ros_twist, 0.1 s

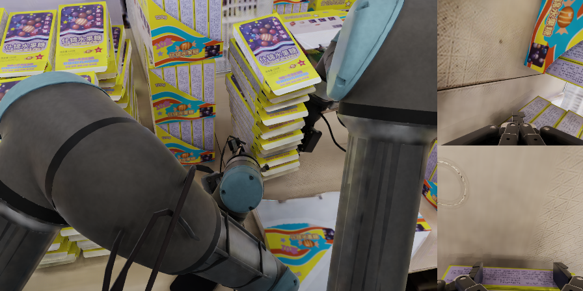R 651 -301 34, -4 42 -91, -98 -17 -4, 88. L 620 -187 43, 80 -22 -55, 60 24 77, 0. Camera -80 13 752, 72 -14 -68, -19 -98 0

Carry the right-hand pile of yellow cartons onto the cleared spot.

right_twist: {linear: {x: 0.013, y: -0.001, z: -0.008}, angular: {x: 0.00, y: 0.00, z: 0.00}}
right_gripper: {position: 0.088}
left_twist: {linear: {x: 0.014, y: -0.003, z: -0.010}, angular: {x: 0.00, y: 0.00, z: 0.00}}
left_gripper: {position: 0.000}
